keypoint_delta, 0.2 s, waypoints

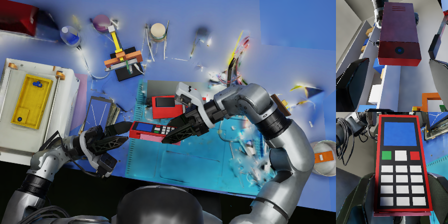R 3 671 41, -86 33 -40, 9 86 50, 50. L -90 678 48, 93 -25 26, 10 87 49, 70. Camera 873, 1 99 14, 100 -1 0

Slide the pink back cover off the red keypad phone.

R500500500502513508499486492 L508498501501504501499495498
